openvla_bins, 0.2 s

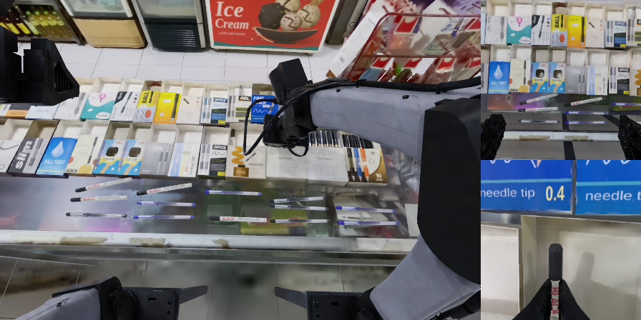R 93 -51 614, -11 17 98, 99 9 10, 8. L -261 -92 302, 1 -4 100, 100 1 -1, 94. Camera 558, 0 -45 -89

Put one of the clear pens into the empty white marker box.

129 133 133 123 130 128 11 128 128 128 128 128 128 255
